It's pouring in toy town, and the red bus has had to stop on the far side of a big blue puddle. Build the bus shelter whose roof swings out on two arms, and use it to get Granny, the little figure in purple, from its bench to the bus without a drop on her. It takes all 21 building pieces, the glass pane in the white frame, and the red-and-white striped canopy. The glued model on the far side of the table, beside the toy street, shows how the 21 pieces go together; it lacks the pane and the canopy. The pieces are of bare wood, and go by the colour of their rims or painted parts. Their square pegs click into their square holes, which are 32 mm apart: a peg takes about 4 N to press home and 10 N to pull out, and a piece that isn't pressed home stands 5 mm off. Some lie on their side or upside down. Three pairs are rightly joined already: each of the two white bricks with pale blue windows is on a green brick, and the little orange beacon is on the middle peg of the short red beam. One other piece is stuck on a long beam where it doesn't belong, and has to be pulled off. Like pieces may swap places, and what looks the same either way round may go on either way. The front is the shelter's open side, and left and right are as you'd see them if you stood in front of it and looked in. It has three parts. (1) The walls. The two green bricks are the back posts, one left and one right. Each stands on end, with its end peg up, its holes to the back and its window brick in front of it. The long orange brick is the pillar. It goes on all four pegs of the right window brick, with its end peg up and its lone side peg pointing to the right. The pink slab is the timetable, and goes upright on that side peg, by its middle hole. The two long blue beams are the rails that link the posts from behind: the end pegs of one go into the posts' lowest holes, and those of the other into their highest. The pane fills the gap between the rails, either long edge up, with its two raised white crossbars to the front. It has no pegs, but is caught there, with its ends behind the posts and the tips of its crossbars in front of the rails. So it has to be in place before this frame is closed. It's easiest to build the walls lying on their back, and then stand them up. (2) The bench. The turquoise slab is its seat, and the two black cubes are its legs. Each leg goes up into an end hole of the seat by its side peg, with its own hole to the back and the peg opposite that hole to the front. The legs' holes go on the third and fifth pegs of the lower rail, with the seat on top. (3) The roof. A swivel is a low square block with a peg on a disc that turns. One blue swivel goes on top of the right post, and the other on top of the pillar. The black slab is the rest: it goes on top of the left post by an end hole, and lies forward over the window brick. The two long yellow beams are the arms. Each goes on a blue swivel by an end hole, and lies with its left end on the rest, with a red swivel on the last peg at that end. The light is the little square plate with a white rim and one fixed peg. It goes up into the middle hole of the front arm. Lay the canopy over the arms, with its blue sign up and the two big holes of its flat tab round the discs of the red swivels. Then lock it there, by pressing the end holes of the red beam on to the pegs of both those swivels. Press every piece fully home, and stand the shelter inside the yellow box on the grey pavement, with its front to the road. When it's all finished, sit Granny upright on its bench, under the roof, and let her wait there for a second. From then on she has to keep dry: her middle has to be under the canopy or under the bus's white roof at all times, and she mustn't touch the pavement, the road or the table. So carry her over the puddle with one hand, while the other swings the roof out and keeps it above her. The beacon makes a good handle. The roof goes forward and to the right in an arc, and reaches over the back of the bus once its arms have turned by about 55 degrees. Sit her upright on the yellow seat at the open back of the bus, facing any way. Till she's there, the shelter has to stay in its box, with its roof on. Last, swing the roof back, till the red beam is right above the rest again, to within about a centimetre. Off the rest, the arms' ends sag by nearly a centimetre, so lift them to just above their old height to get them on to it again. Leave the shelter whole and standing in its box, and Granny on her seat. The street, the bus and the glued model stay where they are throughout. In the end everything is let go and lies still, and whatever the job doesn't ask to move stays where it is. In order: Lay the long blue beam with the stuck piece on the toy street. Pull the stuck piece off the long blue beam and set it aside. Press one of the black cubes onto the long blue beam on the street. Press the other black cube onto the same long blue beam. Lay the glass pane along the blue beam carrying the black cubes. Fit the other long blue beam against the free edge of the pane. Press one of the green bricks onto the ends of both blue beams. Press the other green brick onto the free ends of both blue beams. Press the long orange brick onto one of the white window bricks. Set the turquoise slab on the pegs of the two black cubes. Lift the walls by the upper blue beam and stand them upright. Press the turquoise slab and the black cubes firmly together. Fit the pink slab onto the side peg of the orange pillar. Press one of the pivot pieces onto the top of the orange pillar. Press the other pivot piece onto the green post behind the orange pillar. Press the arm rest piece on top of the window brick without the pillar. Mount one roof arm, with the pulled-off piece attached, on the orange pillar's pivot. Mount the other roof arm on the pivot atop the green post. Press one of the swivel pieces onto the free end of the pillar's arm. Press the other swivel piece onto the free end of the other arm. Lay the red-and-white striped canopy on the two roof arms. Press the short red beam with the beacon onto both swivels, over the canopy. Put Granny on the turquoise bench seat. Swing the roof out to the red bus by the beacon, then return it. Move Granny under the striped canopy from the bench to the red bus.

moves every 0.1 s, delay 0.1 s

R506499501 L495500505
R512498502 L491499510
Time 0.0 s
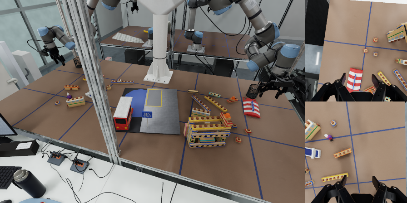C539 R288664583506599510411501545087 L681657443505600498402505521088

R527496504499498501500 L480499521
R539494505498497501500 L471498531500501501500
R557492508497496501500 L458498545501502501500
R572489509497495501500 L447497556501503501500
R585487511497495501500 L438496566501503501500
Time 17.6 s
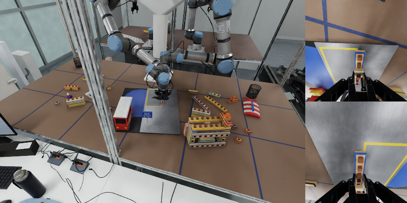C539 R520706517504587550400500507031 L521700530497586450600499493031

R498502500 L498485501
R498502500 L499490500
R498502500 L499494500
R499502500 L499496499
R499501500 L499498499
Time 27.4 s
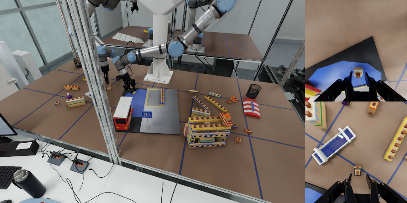C539 R394697559500600500477500597053 L455708538542586472557499582046

L495468505501500501500
L503469502
R501500494500498501512 L521474494502500504500
R503500488500496501512 L539481486503500505500
R506501474499492502512 L560482477505500507500
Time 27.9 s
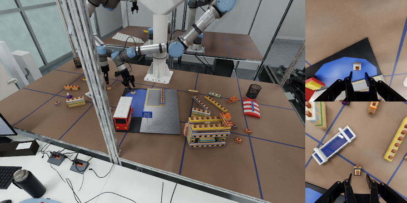C539 R395697559500600500477500597053 L455699540540587473557500582046

R507502462498488503512 L576482471506500508500
R511502444497482505500 L588481466507500509500
R514503429496478506500 L597480463507500510500
R517503414495473507500 L601479461507500511500
R520503403494469508500 L603478461507500511500
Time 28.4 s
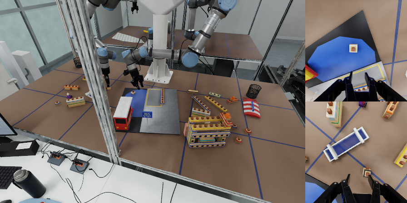C539 R398697546497600497463501593065 L476694531533592478557499582046

R522503396493467509500 L604478461507500511500
R523503392493466509500 L604477461507500511500
R523502392493466509500 L604477461507500511500
R523502394494466509500 L603477461507500511500
R521501402494469508500 L603477461508500511500
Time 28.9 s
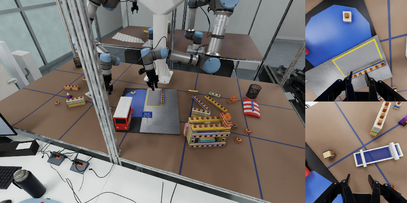C539 R404699516491599488434503575065 L507689519522596485557500582046

R519501411495471507500 L603477461508500511500
R516501424495476506500 L602477462508500512500
R513501436496480505500 L601477462507500512500
R510500451497485504500 L595479465507500511500
R507500463498489503500 L589480467506500510500
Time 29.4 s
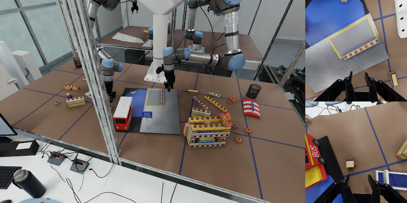C539 R410699491488597480415501553065 L538683507511599493557499582046

R504500475498493502500 L577482472505500509500
R502500485499496502500 L566484476505500507500
R500500491 L550488482504500506500
R500499495 L538490486503500504500
R499499497 L524493491502500503500
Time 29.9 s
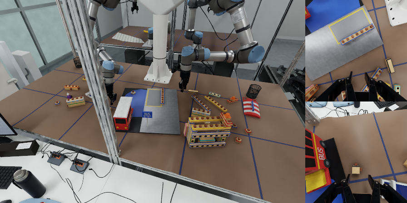C539 R411700484488597478412500547065 L560678499502600499556499583046

R499499498 L514495494
L508497497
L504498498
L502499499
hold
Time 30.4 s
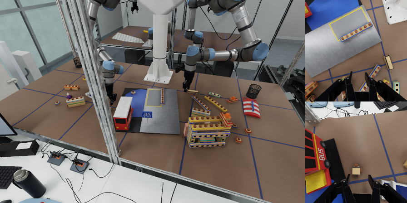C539 R411699483487597477412499547065 L565677497500600500556499583046

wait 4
R501505497500499499500
R502510494
R502516493499498499500
R502520491
R501521493
